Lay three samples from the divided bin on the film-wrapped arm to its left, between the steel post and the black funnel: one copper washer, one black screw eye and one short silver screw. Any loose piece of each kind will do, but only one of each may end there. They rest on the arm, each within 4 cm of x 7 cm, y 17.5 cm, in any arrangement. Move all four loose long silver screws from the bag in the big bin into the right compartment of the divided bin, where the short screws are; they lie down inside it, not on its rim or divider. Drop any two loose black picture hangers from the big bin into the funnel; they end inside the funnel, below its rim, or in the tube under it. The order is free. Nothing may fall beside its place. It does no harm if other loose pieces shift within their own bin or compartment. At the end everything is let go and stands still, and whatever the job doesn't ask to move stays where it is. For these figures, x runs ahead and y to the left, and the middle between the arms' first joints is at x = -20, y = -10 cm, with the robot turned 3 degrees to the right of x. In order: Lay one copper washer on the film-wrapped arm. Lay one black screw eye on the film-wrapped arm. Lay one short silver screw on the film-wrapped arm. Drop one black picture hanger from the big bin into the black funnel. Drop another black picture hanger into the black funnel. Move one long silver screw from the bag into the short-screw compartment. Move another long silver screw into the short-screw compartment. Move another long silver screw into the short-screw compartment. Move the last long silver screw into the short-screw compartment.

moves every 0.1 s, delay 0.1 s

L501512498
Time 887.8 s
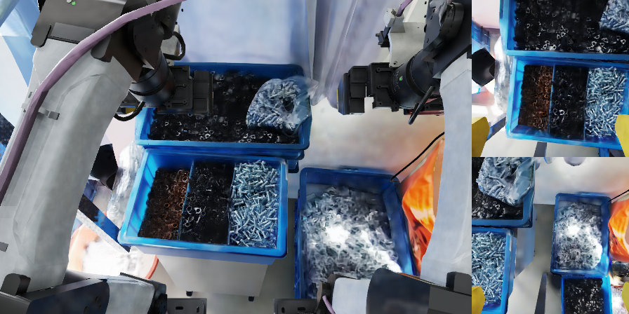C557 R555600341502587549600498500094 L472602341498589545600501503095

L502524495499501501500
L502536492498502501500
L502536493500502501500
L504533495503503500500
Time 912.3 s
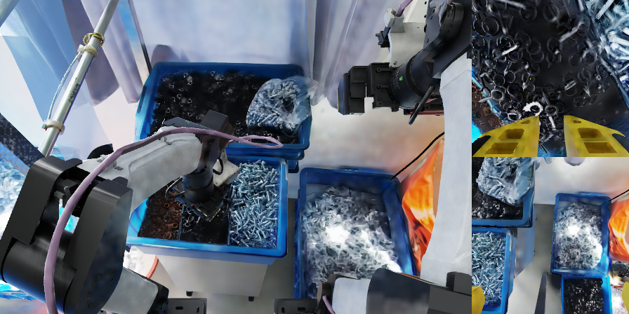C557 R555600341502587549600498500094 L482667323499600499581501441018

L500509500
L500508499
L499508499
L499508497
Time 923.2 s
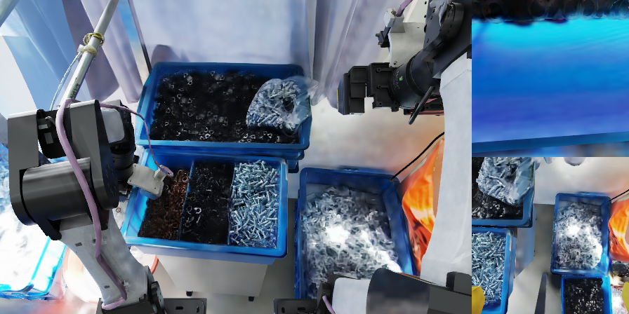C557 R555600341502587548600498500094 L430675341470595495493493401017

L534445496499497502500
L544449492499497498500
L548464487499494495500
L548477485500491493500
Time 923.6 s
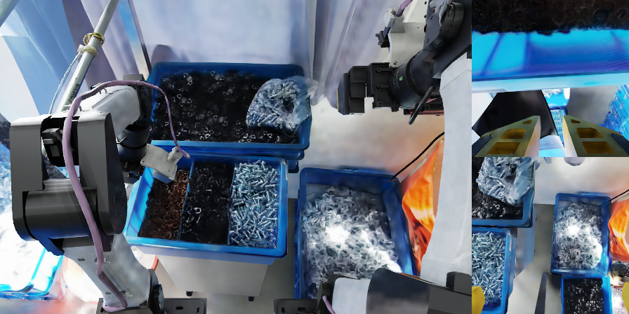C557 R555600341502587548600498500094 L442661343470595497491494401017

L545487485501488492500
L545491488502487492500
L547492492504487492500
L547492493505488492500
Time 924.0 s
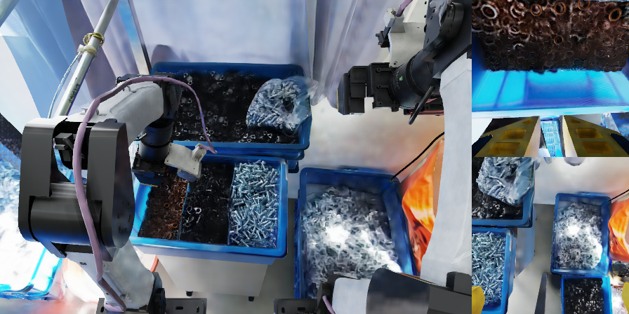C557 R555600341502587548600498500094 L456660339477597493498492400017

L548493494505488492500
L548493494505487492500
L548493495505487492500
L548494495505487492500
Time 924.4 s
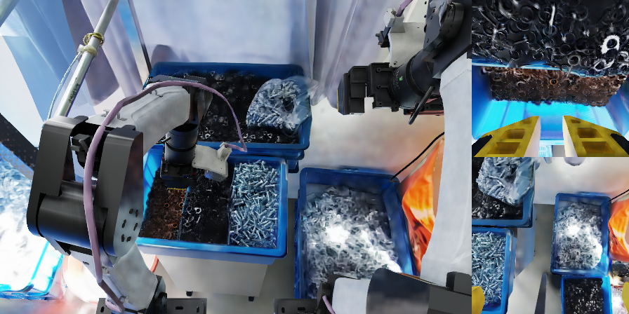C557 R555600341502587548600498500094 L471660337484599494505495400017

L549494496505487492500
L549495497505487491500
L550496499506488491500
L550498501506487491500
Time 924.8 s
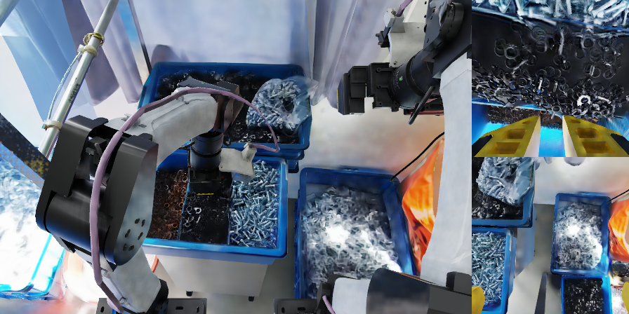C557 R555600341502587548600498500094 L485660334491599496513497401017

L551499502505488491500
L551502505504490493500
L548504506503492495500
L544505506503494496500
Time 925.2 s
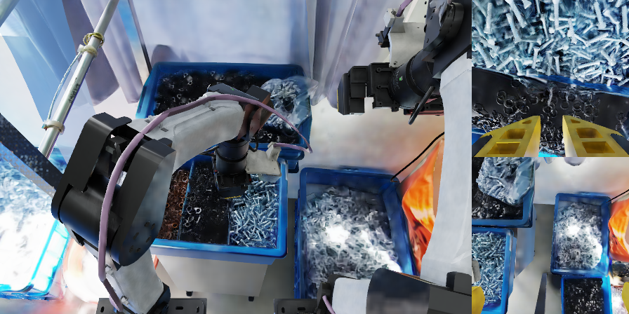C557 R555600341502587548600498500094 L499661334496600497519498402017

L536504506503495497500
L528506506503495497500
L521507506503496497500
L517508505503497498500
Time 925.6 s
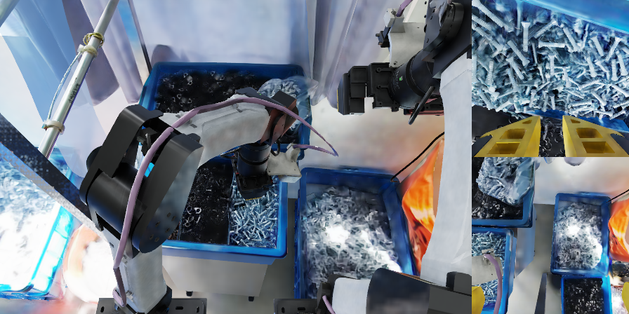C557 R555600341502587548600498500094 L507664334497600498521498402017

L515508505503498498500
L515507504502498498500
L514507504502499498500
L513507504502499498500
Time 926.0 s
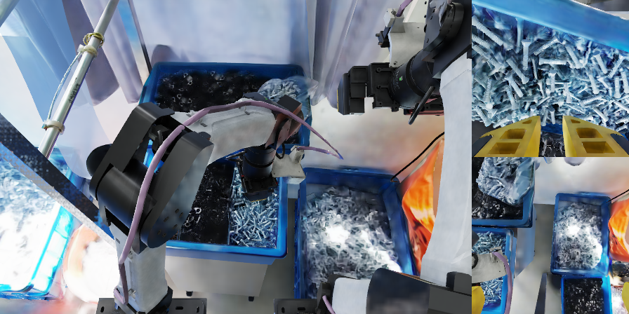C557 R555600341502587548600498500094 L509667335497600498522498403017

L513506504502499498500
L512504503502499498500
L511503503502499498500
L510501503502499498500
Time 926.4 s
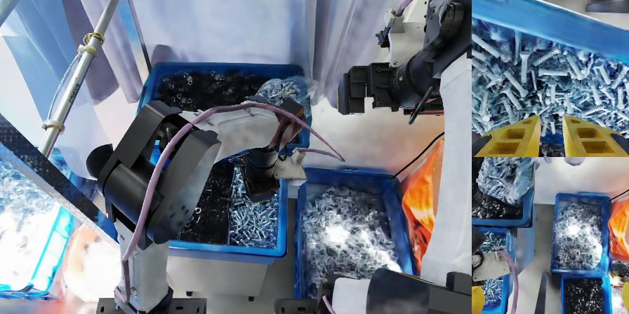C557 R555600341502587548600498500094 L511669335497600498522499403017

L509500502502499498500
L508500502
L508499502
L507499502
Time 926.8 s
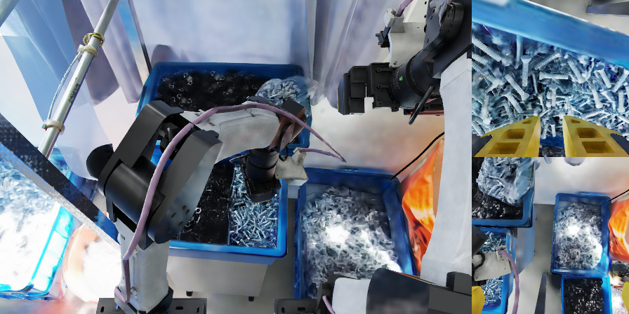C557 R555600341502587548600498500094 L511669335498600498523499403017

L506499501
L505499502
L503499502
L502499502
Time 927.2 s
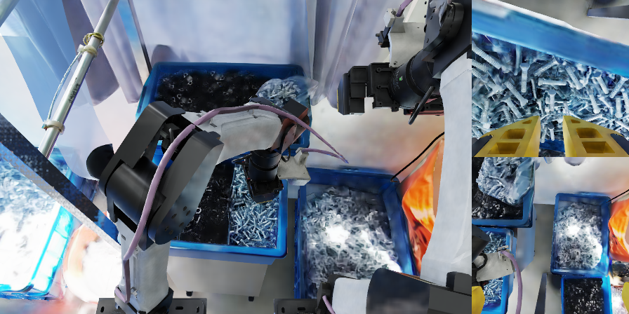C557 R555600341502587548600498500094 L513669335499600499523500403017

hold
hold
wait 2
L498505498500500500495
L497510497500500500495
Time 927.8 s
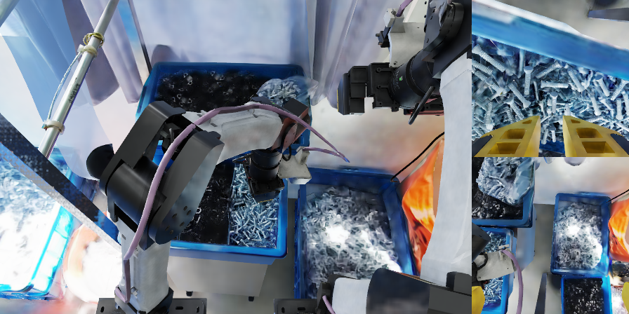C557 R555600341502587548600498500094 L513669336499600500523500403015

L497510496
L496512495
L496512496
L496512496
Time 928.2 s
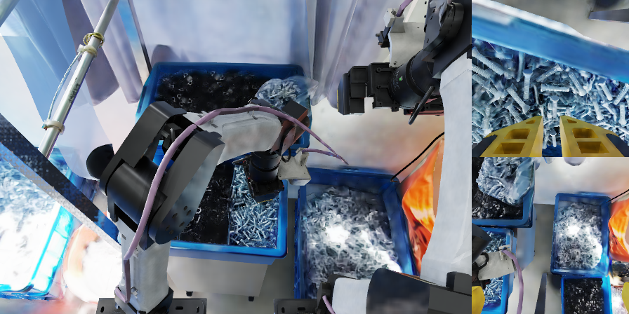C557 R555600341502587548600498500094 L513671336500600501523501403012

L496512495
L496511495
L495510495
L495511494
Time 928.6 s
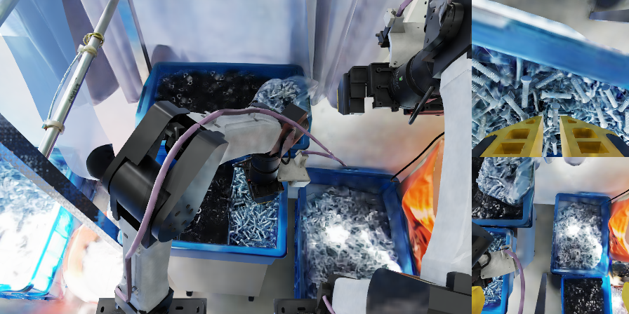C557 R555600341502587548600498500094 L513673336500600501523501403012

L494511493
L494510494
L495508494
L495506495
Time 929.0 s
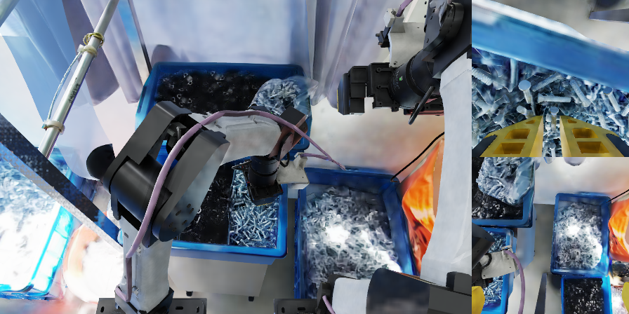C557 R555600341502587548600498500094 L513674336500600501523501403012

L495506495
L495505494
L495505494
L495504495
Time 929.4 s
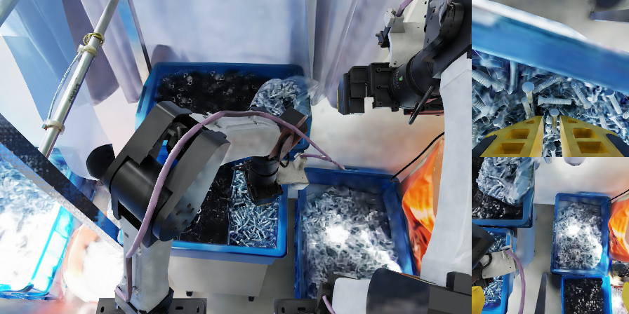C557 R555600341502587548600498500094 L512675335500600500523500403012

L497502497
L497502498
L497502497
L497502497
L497502497
L497502497
L497502497
L498502498
L498502498
L498502498
L498502498
L498502498499500501495
L498502498499500501495
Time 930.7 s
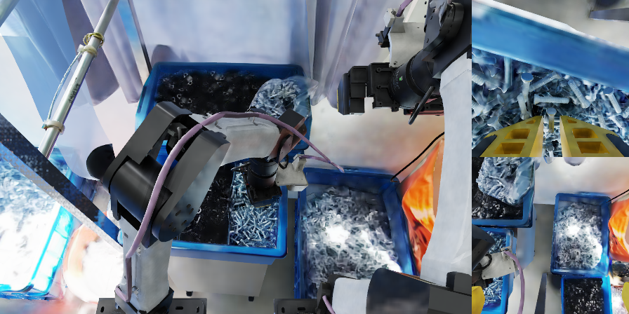C557 R555600341502587548600498500094 L512675335500600501523501403007

L499502497499500500495
L499502498499500501495
L498502499
L499502499
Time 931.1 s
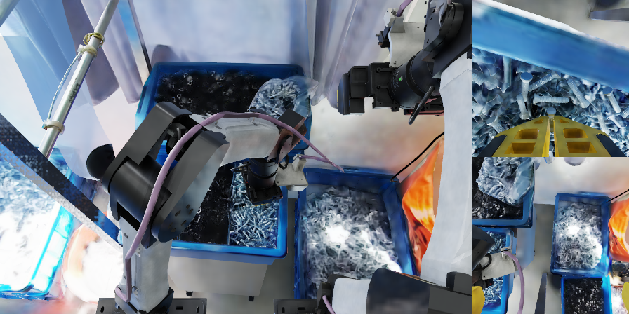C557 R555600341502587548600498500094 L512675334499600499523500403003

L498502499
L498502499500500501506
L499502499
L499502499
L498502499
L499495500
L500489501
L500479501
L500470501
L504471505
L506475508503500498500
L506479507504500497500
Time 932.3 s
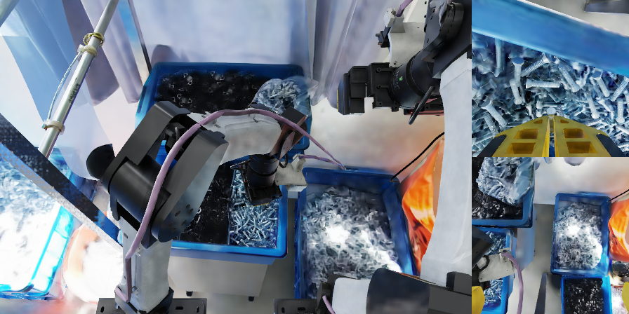C557 R555600341502587548600498500094 L511672333496600496524497403003

L506481507504500497500
L507482509505500497500
L507481509505500496500
L507483509505500496500
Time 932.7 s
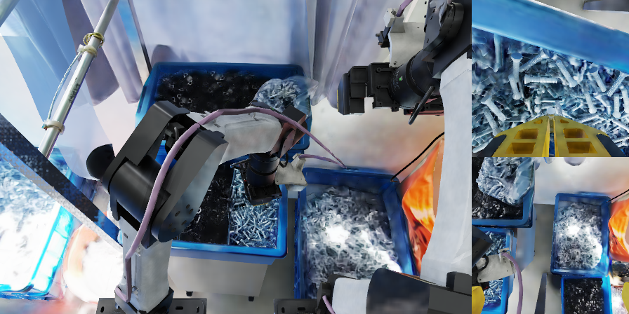C557 R555600341502587548600498500094 L511670334497600497524498403003

L505487506504500497500
L502493504
hold
hold
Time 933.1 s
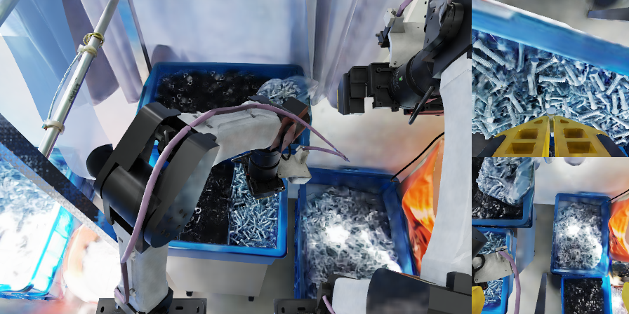C557 R555600341502587548600498500094 L512667335499600500524500403003

hold
L492492500499501502500
L485482500499503503500
L472479501499505504500
L461479502499506505500
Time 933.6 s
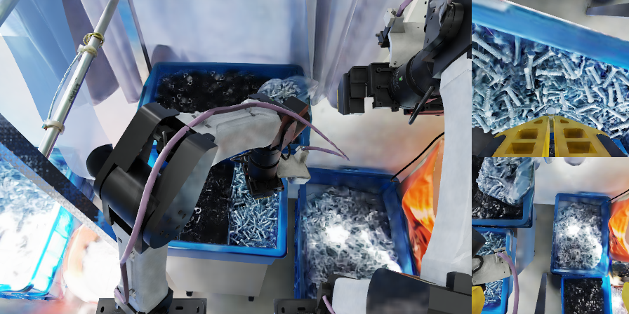C557 R555600341502587548600498500094 L510664334498600499522499402003

L456484503498506506500
L453493500497508508500
L451499498496509508500
L448502496496509509500
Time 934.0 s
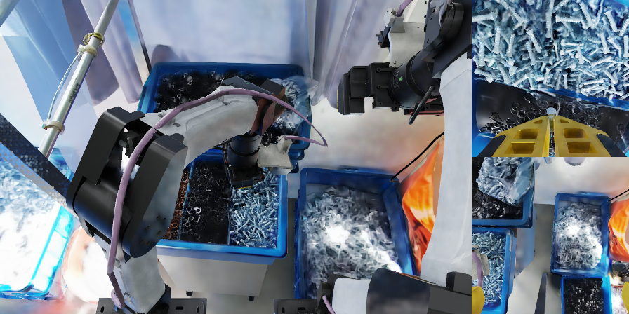C557 R555600341502587548600498500094 L498659337494600499518501402003

L460502496496508507500
L462502497497508506500
L459502498496509506500
L451502497496508507500
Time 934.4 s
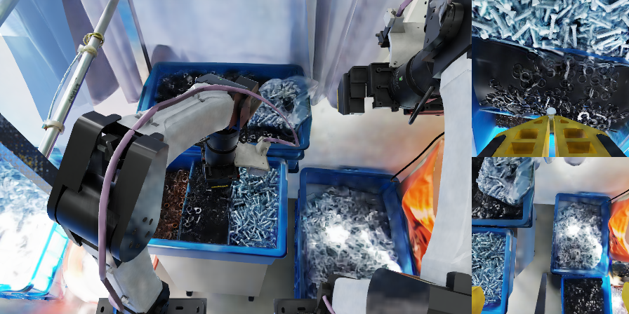C557 R555600341502587548600498500094 L486658337489599498514499401003

L461502497497507506500
L462502496496508506500
L460502496496509506500
L452502497495509507500
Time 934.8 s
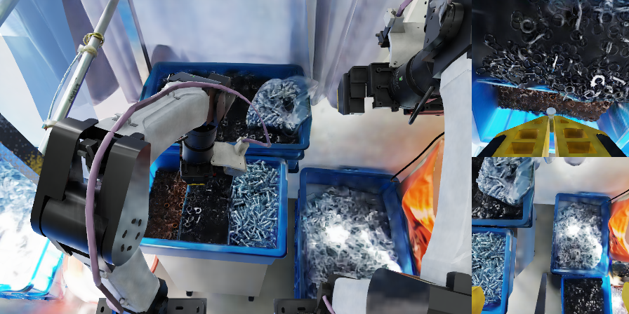C557 R555600341502587548600498500094 L474657338485599498509499400003

L461502496496508506500
L463501496496509506500
L461502495495509506500
L453502496495509506500
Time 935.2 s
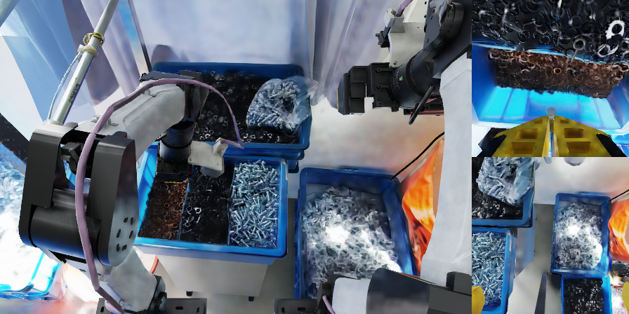C557 R555600341502587548600498500094 L460656338479598497505498400003

L462503496496507505500
L463505497496508506500
L462508498496509506500
L456510498496509507500
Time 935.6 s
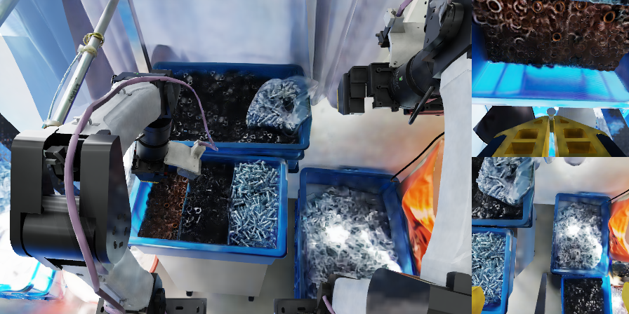C557 R555600341502587548600498500094 L449657338474597495501495400003

L454518498496507508500
L457525498497507508500
L464528498497506507500
L468535499497505505500
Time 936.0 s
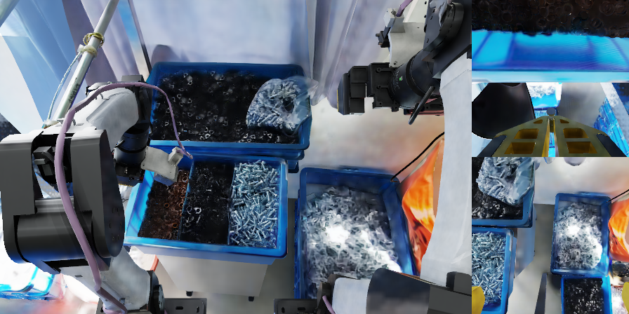C557 R555600341502587548600498500094 L436662337468595495498494400003

L470540500497504504500
L476538500497503503500
L483538500498503498500
L489536501500503495500
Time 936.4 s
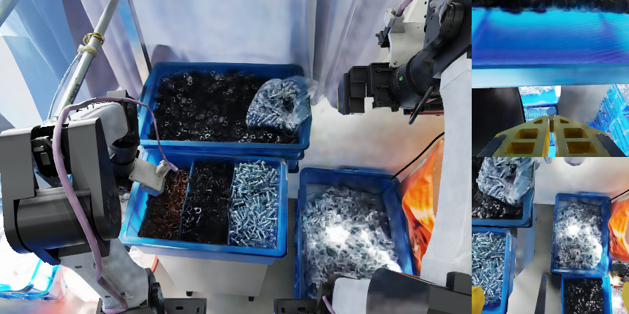C557 R555600341502587548600498500094 L430670337466594494497493400003

L493535500499503493500
L498534498499502492500
L501531499499502492500
L502528497498502493500
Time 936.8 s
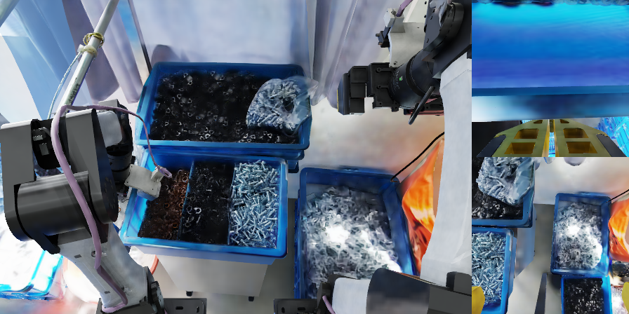C557 R555600341502587548600498500094 L428677338470595496496495400003

L502525496498502493500
L502520494498502494500
L503519493497501495500
L503520493497501495500
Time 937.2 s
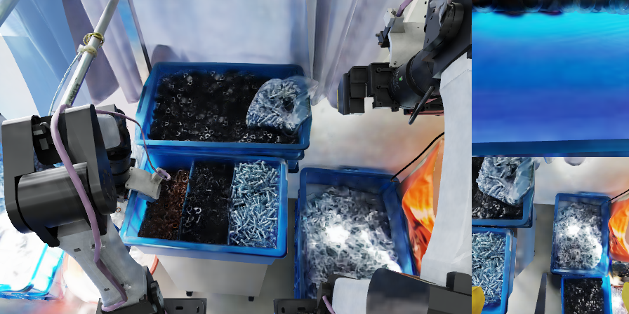C557 R555600341502587548600498500094 L428680339474596498495496400003

L503522492496501495500
L503522491496501495500
L503519491496501496500
L503516491497501497500
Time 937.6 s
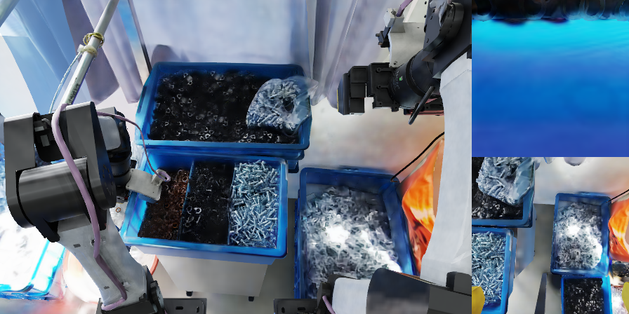C557 R555600341502587548600498500094 L428683339476597498495496400003

L502514491497501497500
L502513490496501497500
L502512491496500497500
L502512491496500497500
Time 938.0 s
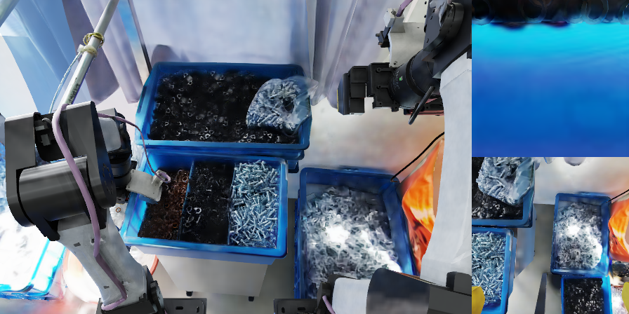C557 R555600341502587548600498500094 L428684339476597498495496400003

L502511491496500498500
L502507494498501498500
L501503498
hold
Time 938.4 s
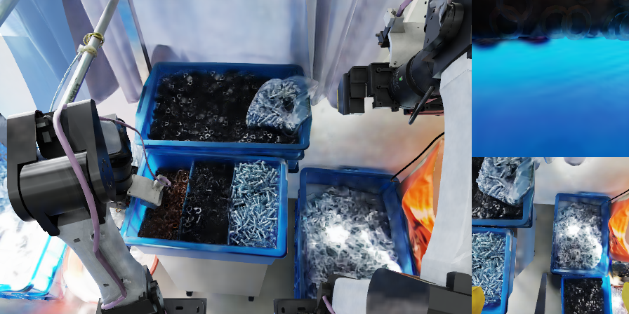C557 R555600341502587548600498500094 L429687337478597495494493400003

hold
hold
hold
L500499499500499500514
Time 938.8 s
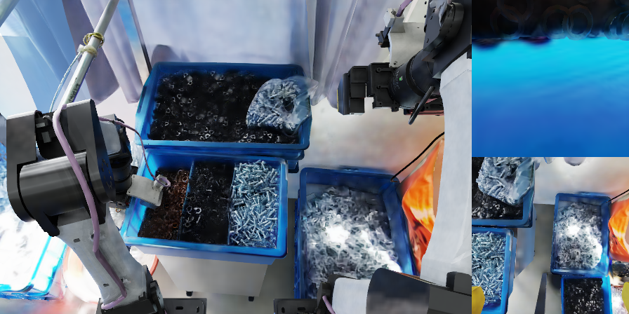C557 R555600341502587548600498500094 L429687337478598495494494400003

L500499499500499500509
hold
hold
hold
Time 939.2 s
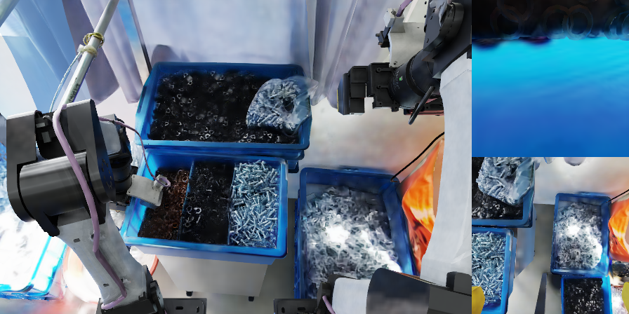C557 R555600341502587548600498500094 L429687337478598495494494400012

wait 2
L499496499499500501500
L499492500
L499482500499500504500
L498472502500500507500
L498457505501500512500
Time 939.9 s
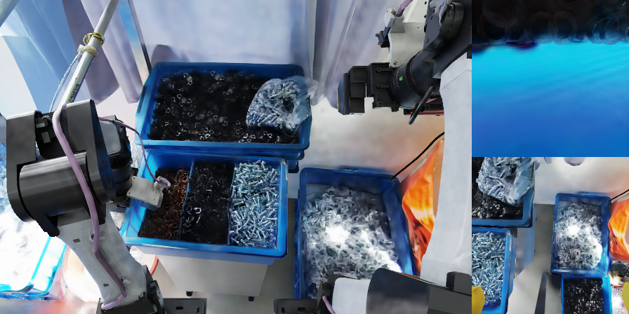C557 R555600341502587548600498500094 L429685335479597492495491401012

L499447507502500516500
L512442506502500512500
L523440502500500507500
L535445505499498501500
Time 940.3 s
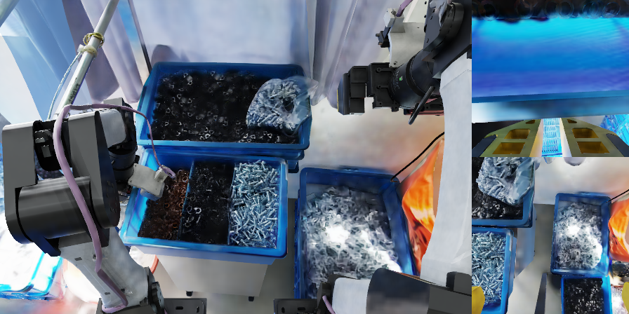C557 R555600341502587548600498500094 L434668339469595496493494400012

L542450508499497498500
L535466507500489496500
L525480503502482495500
L518491503503476494500
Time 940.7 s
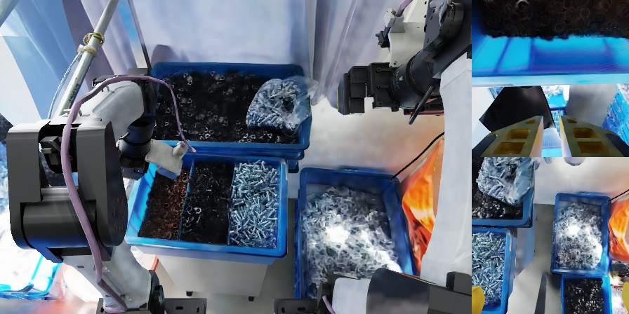C557 R555600341502587548600498500094 L444657343473596497501497400012

L517496507504474494500
L520497515505474494500
L523496520507474494500
L525496522508474494500
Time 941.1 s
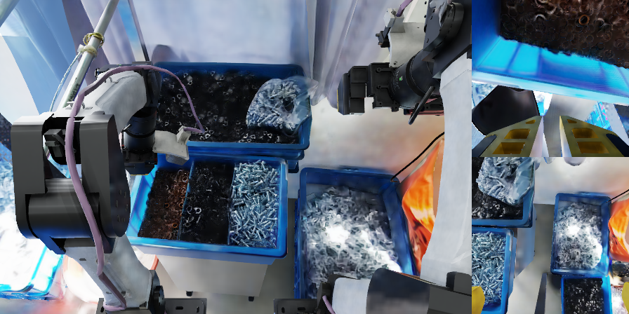C557 R555600341502587548600498500094 L447657345478597495523500403012

L525497522508473494500
L525497523508473494500
L525498524508473494500
L525497525508473494500
